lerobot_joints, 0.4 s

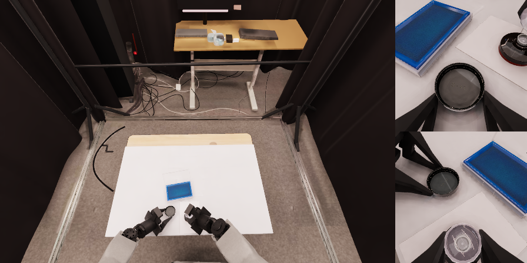R joints 7 -5 34 64 17 -3 21, 361 113 53, 39 66 -65, 86 -50 0, 33. L joints -10 23 -19 -54 3 -25 30, 371 226 13, 57 -63 -53, -74 -68 0, 49. Torso joints -135. Base. Camera 161 60 1037, 57 2 -82, 2 -100 -1
{"right_j1.pos": 6.7, "right_j2.pos": -4.6, "right_j3.pos": 33.9, "right_j4.pos": 64.2, "right_j5.pos": 16.5, "right_j6.pos": -3.2, "right_j7.pos": 20.8, "right_grip.pos": 37, "left_j1.pos": -9.5, "left_j2.pos": 22.6, "left_j3.pos": -19.3, "left_j4.pos": -53.5, "left_j5.pos": 3.5, "left_j6.pos": -24.8, "left_j7.pos": 30.3, "left_grip.pos": 54, "t1.pos": -135.0, "forward.pos": 0.0, "left.pos": 0.0, "turn_left.pos": 0.0}

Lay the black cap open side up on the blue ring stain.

{"right_j1.pos": 6.7, "right_j2.pos": -4.5, "right_j3.pos": 33.9, "right_j4.pos": 64.1, "right_j5.pos": 16.5, "right_j6.pos": -3.2, "right_j7.pos": 20.5, "right_grip.pos": 67, "left_j1.pos": -9.6, "left_j2.pos": 22.5, "left_j3.pos": -19.3, "left_j4.pos": -53.6, "left_j5.pos": 3.1, "left_j6.pos": -24.8, "left_j7.pos": 30.5, "left_grip.pos": 76, "t1.pos": -135.0, "forward.pos": -0.1, "left.pos": 0.3, "turn_left.pos": 0.0}
